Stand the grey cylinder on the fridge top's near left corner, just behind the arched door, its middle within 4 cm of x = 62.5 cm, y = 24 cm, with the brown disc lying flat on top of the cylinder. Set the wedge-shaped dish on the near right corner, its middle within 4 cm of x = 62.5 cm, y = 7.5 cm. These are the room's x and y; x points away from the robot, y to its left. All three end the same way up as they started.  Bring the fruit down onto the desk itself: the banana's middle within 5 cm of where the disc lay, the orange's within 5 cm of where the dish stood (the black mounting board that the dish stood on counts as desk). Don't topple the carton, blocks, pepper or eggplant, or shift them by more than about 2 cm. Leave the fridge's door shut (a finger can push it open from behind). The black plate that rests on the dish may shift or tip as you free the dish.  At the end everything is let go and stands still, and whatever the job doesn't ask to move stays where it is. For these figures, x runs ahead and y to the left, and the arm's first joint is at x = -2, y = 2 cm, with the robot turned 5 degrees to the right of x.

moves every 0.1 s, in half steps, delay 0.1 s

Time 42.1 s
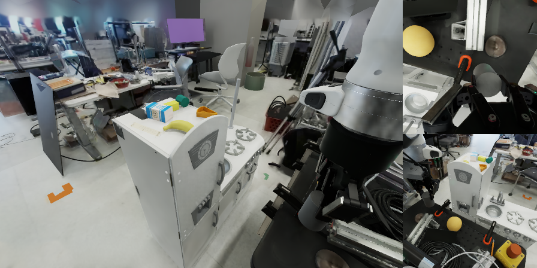C534 R555571293506600497458500409044e623416280

hold
R497502501
R497502501
R497502501
R497502501
R497502501
R478492512500498500490
R457482522500496500490
R437470535500492500490
R426462545499490497490
R420462550501490496490
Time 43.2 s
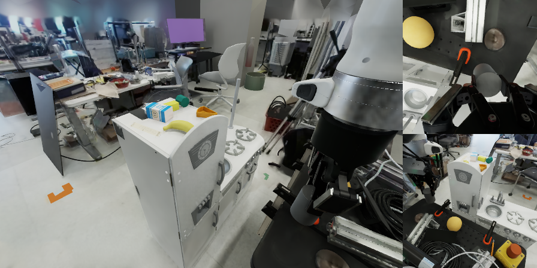C534 R549568296505600497459499409044e623416280

R439476542501492496490
R439480542499490494490
R437482542500490493490
R426476547500488493490
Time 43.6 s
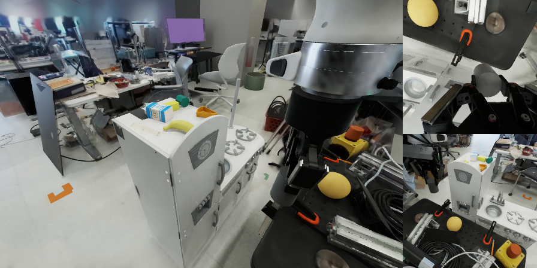C534 R540561301504600497463499407044e622416281

R438484541502490494490
R436484544502490494490
R433482547502490494490
R424478551502488494490
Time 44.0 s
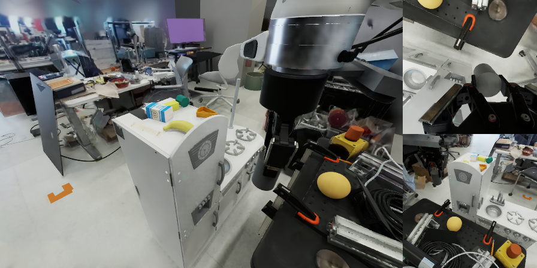C534 R531556306504600498466499406044e618417283

R438484543502490494490
R435484546500490493490
R431484548500490493490
R422480554502488494490
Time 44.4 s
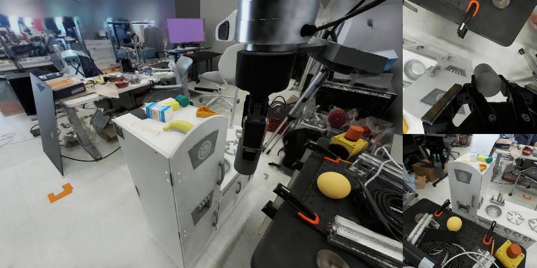C534 R521551311504600497470499405044e614418286

R436488547502490494490
R435488548502490494490
R432486549502490494490
R422480554502488494490
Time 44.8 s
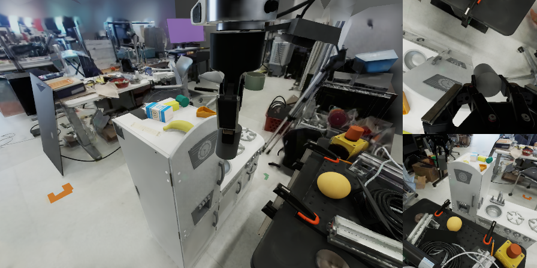C534 R512546316504600497474498403044e610420289

R436488547502490494490
R432490549503490492490
R428494551503490492490
R418490556504490493490
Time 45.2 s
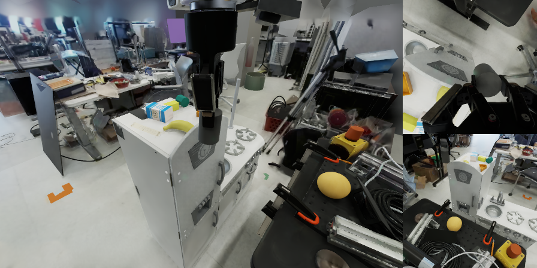C534 R503540321504600497479498402044e605422292

R432498549503492495490
R427512553503490495490
R424524555503490492490
R413530560503488492490
